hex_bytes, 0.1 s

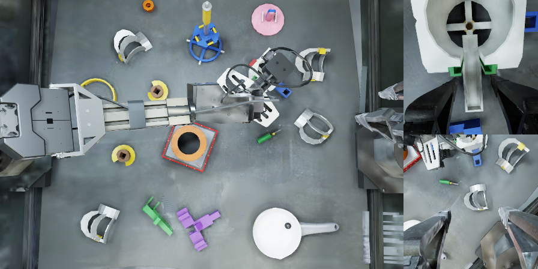R 295 479 75, -40 89 20, 75 20 63, 60. L 116 698 140, 21 93 31, 74 6 -67, 40. Camera 721, 0 100 6, 100 0 0

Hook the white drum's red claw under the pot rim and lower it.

800800800800800800000800800800800800800509
